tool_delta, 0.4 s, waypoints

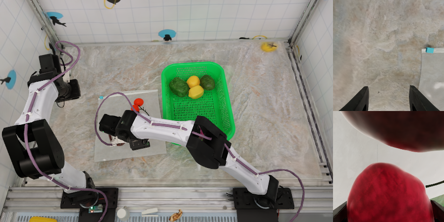R -134 896 418, 8 90 43, -20 -41 89, 71. L -400 804 546, -10 89 44, 97 0 22, 34. Camera 947, -4 87 50, 100 4 0

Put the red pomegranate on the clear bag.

R501499502501500501474 L500500500500500500499
